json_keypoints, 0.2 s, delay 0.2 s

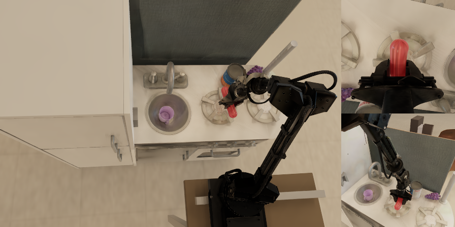R 289 -53 68, -1 0 -100, -20 98 0, 25. Camera 3 250 850, 31 -12 -94, -5 -99 11
{"arm": {"points": [289.3, -53.1, 187.7, 293.1, -74.8, 67.7, 284.1, -30.9, 67.8]}}

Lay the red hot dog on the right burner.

{"arm": {"points": [289.5, -100.5, 186.6, 293.1, -117.1, 66.6, 286.0, -83.6, 66.6]}}
